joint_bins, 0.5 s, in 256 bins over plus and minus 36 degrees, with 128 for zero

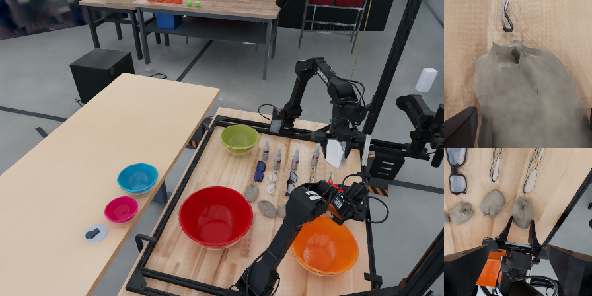R joints 31 102 94 -58 7 16, -203 -93 203, -10 39 -92, -97 -25 0, 72. L joints -36 123 71 4 -26 -26, -239 7 33, 0 -72 -69, -100 1 0, 57. Camera -33 887 981, 21 -74 -64, -96 -27 0

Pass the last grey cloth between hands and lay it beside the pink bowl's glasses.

128 129 129 127 128 127 235 128 129 128 130 128 127 220
